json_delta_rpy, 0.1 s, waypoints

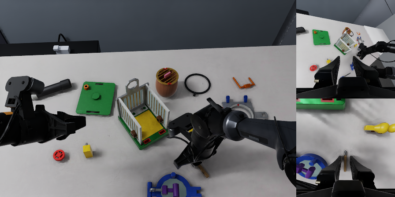R 274 -142 19, 0 -1 -100, 47 -88 0, 25. L 290 160 237, 48 -60 -64, -39 -80 46, 37. Camera -8 16 719, 59 -4 -81, -6 -100 0

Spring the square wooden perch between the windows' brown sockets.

{"right": {"position": {"x": -1.2, "y": 0.5, "z": -3.1}, "rotation": {"roll": -0.1, "pitch": 0.1, "yaw": 0.4}, "grip": 0.26}, "left": {"position": {"x": -0.1, "y": 0.8, "z": -0.3}, "rotation": {"roll": -0.1, "pitch": 0.4, "yaw": -0.4}, "grip": 0.38}}
